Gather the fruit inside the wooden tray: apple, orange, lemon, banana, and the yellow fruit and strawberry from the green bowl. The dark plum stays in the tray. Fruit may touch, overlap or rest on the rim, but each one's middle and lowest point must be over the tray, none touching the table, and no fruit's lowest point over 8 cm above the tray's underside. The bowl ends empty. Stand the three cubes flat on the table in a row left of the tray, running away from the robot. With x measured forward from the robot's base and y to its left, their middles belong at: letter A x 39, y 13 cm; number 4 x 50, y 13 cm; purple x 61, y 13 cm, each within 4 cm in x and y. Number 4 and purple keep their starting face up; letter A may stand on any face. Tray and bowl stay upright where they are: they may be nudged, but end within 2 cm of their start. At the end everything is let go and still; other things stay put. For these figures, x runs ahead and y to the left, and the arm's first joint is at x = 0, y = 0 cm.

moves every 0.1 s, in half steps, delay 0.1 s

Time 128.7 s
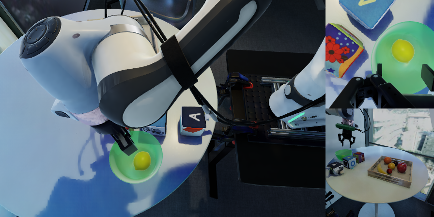C563 R476635295521597493556482419063e568529342

R505510484496476495500
R503510488496478495500
R499508497497484498500
R497510501498484499500
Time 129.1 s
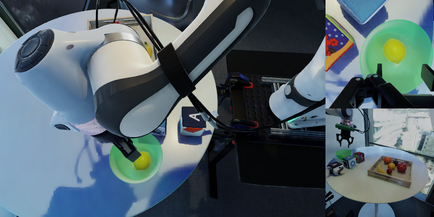C563 R478635290525597492563478425063e566531341

R499512502498484499500
R501516498498482499500
R500516500498484499500
R498514503498486499500
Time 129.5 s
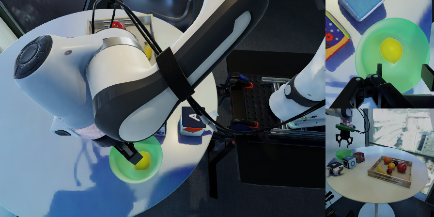C563 R479636288526596492566476429063e565532341

R495510509500490500500
R493508512500492500500
R494506515502494501500
R494506515502494501500
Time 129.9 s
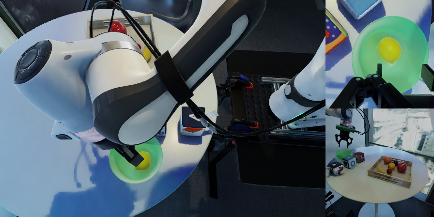C563 R479637287527596492568475431063e565533341

R495506513502494501500
R495506513502494501500
R495506513502494501500
R495506513502494501500
R495506513502494501500
R495504513
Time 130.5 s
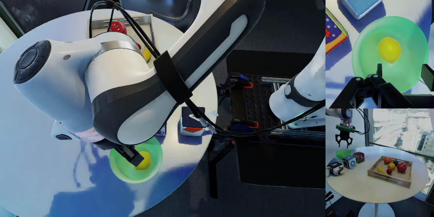C563 R479637288528596492568474432063e565533341

R495504513
R495502513
R495502513
R495502513
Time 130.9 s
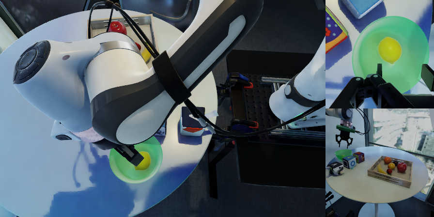C563 R479637288528596492569474433063e564533341

R496504511
R496504511
R497502510
R497502510
R498502508
R498502508
R498502508
R498502508
R498502508
R499502506
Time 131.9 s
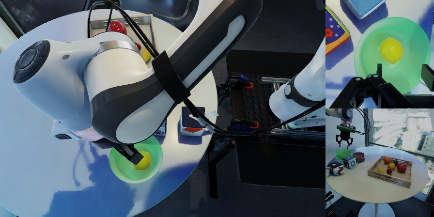C563 R479638289528596492569475433063e564533341

R498500503
hold
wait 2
R504512500496488502500
R507524500491476507500
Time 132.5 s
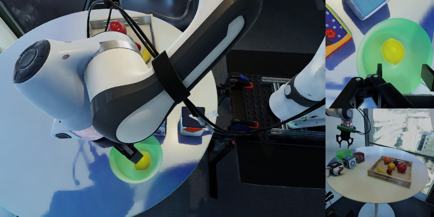C563 R479638289527596493570475433063e564533341

R513540498488468509500
R515552497486464512500
R518560497486462512500
R521562496483462513500
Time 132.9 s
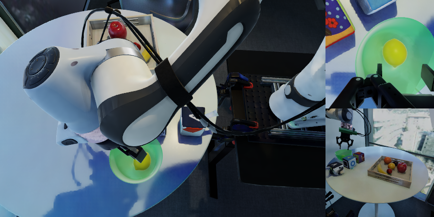C563 R479642289526596493581475447063e564533342

R520558493487474511500
R518554492490486508500
R517548494494494506500
R515544490495498504500
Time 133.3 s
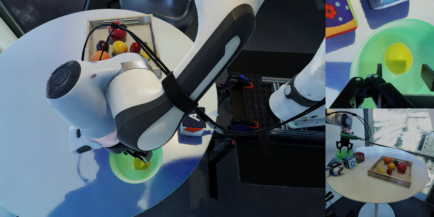C563 R481651289524597492588475459063e563534343

R514540492495500504500
R512538491495500504500
R510534492497500505500
R509530493
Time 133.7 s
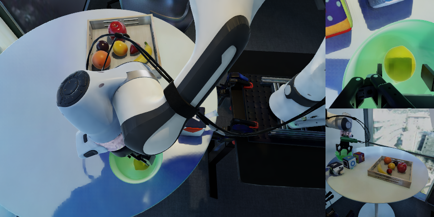C563 R483656288524597492588474460063e562536343

R509526493
R507524492
R507520492
R506516494
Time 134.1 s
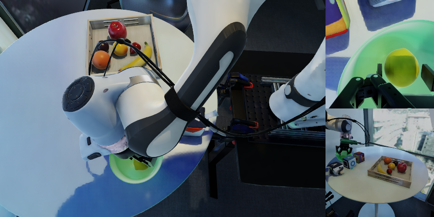C563 R484660288524597491588474461063e561537343

R506512494
R503510495
R503508495497502505463
R503508495497502505463
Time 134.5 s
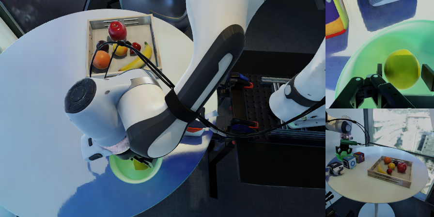C563 R484661288524597491589474461062e560537343

R503508495498502503466
R505508496498502503475
R505508496498502503477
R505508496498502503477
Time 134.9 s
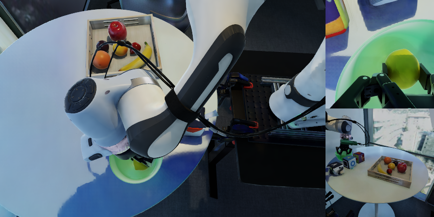C563 R484661288524597491589474461049e561537343

R499484497498502503477
R493460500
R484418507500504504490
R476378514500506504490
R476352537500510504490
R479342552500514504490
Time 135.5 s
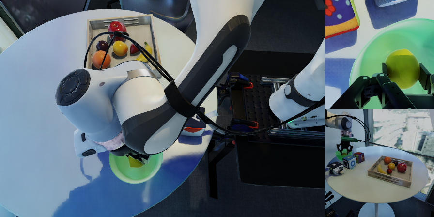C563 R480653289521597492589478460049e563534343

R492384542499512502490
R506430522497508498490
R515470502495504497490
R518490490494502494490
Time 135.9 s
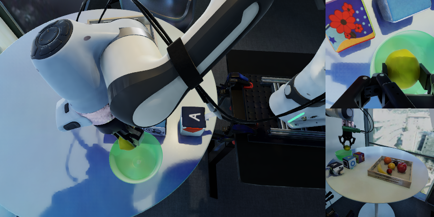C563 R476636297517598494588482456049e569529344

R518494490494502494490
R516494489493502496490
R514494488493502496490
R514494488493502496490
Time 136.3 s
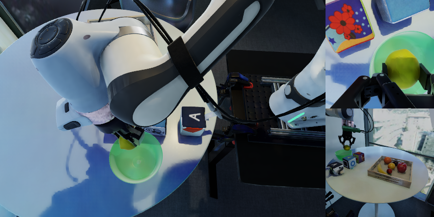C563 R477636297518598494588481456049e570528344

R514494488493502496490
R514494488493502496490
R514494488493502496490
R514494492495502497490
R511496497
R508496502
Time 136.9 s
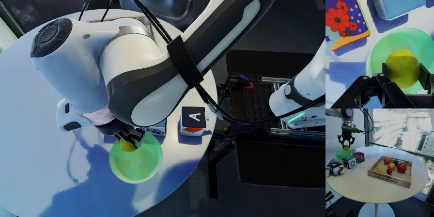C563 R477636295519598491587479455049e570528344

R507496504
R505496503
R505496503
R505496503
R505496503
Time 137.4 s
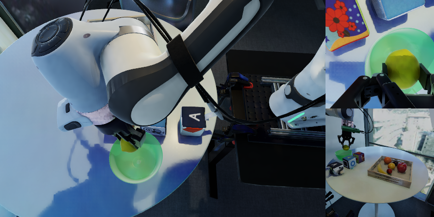C563 R478636295519598491587479455049e570528344

R505496503
R505496503
R502496504
R502496504
hold
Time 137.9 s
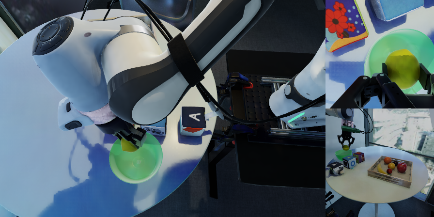C563 R478636295519598491587478455049e570528344

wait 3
R498498522
R498498547502504501490
R496500574502506504490
R496500590502508504490
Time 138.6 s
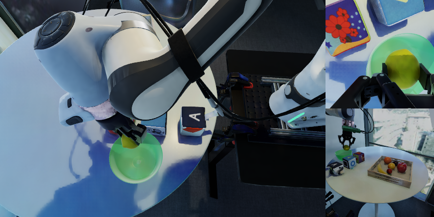C563 R478635299519598491587479455049e571527345

R493500598504510505490
R493502570501508505490
R493502568503506506490
R491502571502506508490
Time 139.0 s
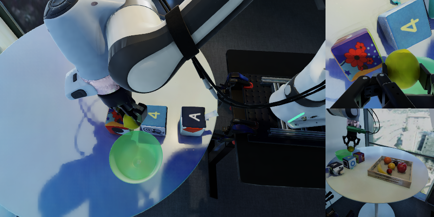C563 R478635312519598491584479451049e574525348

R488504583502508508490
R487504569502506508490
R487504574502508508490
R486504575502508508490
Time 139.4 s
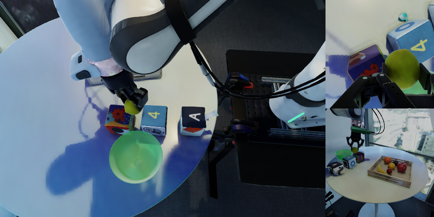C563 R478635325518598492583481447049e576524351

R485502584504508509490
R486502571502506508490
R485502573502506508490
R485502577504506509490
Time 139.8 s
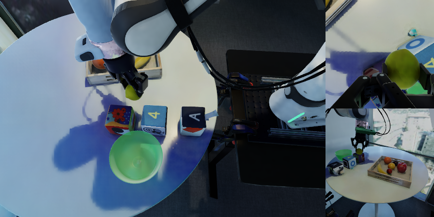C563 R478635336516598492581482444049e578523353

R484504586504508509490
R485504570504506509490
R485504573504506509490
R485504577504506509490
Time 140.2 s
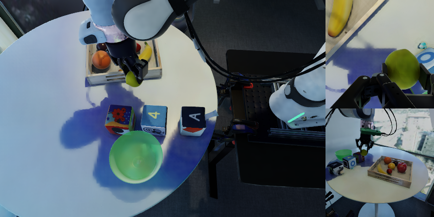C563 R477635348514599493579484441049e579522355

R483502588504508509490
R485502573503506506490
R483504576505506508490
R480504577505506508490
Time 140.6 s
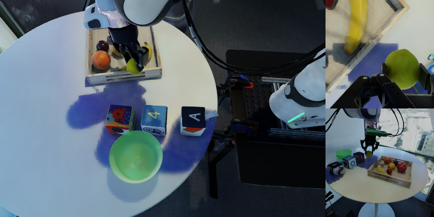C563 R477635360512599493577486438049e580522357

R479504587504506509490
R478502573505504508490
R477502579505504508490
R473502582505506508490
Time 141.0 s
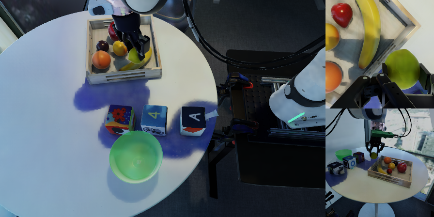C563 R478635372510599494575488435049e581522359

R469502593505506508490
R469504577505504508490
R466508582505504508490
R464512585505506508490
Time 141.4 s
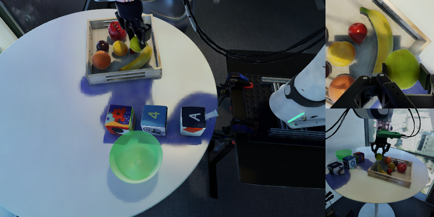C563 R478634383508600495573491432049e581523362

R462514596506506506490
R464516581506504506490
R464520585506504506490
R463526590506504506490
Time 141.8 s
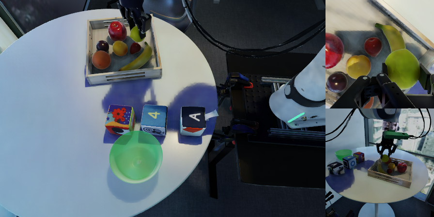C563 R477634395506600495570492429049e581524365

R462528601506506506490
R464526585507504504490
R463536587507504504490
R463544587509504505490
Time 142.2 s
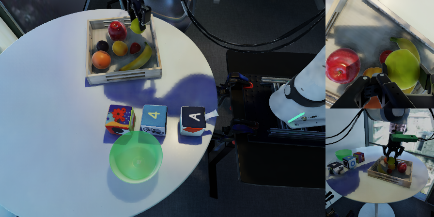C563 R477635406504600495567494426049e579526369

R462550592509504505490
R465566591509504505490
R466580585509506505490
R468574567510504503490
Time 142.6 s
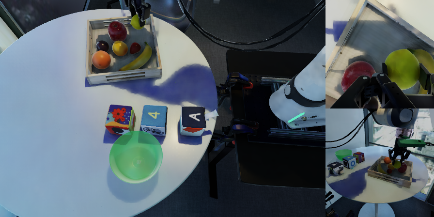C563 R476641417501600496564496423049e576530373

R469580549508502502490
R470584536509500501490
R470582527509498501490
R472580523509498501490
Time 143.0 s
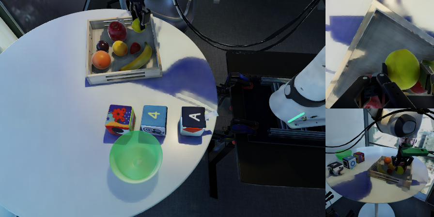C563 R475650422500600496562497422049e573534377

R473568522509498501490
R474556520509498501490
R475540518509498501514
R475528518510498499514
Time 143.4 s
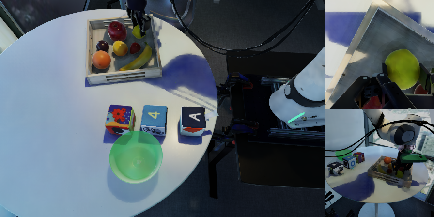C563 R475658422500600496562497422049e571537379

R475522518510498499514
R475518518510498499508
R476498516510498499500
R479478516510498499500
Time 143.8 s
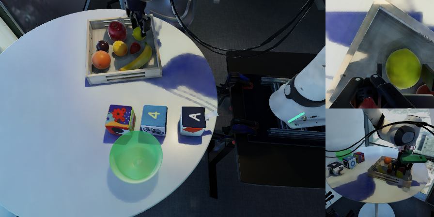C563 R474659423500600496562497422063e571538379

R480442514510498499500
R487408511508498498500
R491376507508498495525
R494360503505498496525
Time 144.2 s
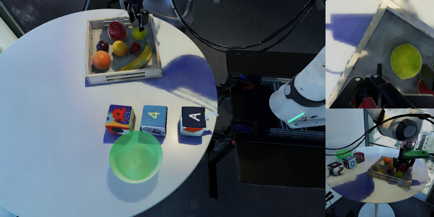C563 R473650425498600498562499422064e572535377

R494364499505498496522
R493376496504498498513
R490426494
R490468494
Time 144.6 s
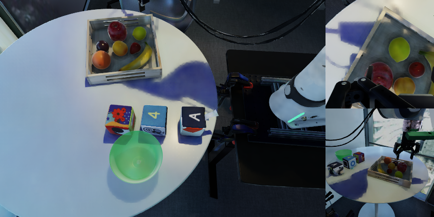C563 R473628425499600500562501422088e577529373

R487500495
R486516496
R485516498
R485516498
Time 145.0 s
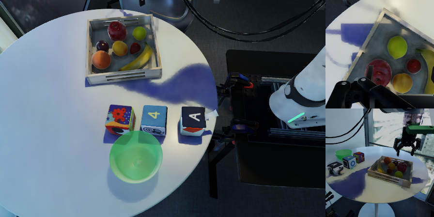C563 R474624425499600500562501422088e579528372

R485516498
R485516498
R485516498
R485516498
R484514500
R486508504
R490504506
R495498509
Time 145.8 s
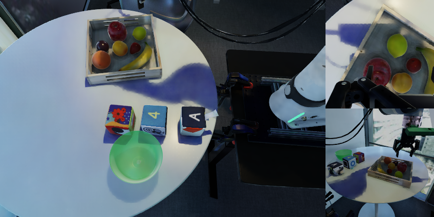C563 R472626424500600500563500422088e577529372

R496496507
R498496508
R499498506
R499498506
R499498506
R499498506
R499498506
R499498506
R497498505
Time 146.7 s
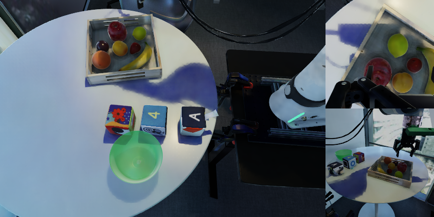C563 R472626424500600500563500422088e577529373

R498500503
hold
hold
hold
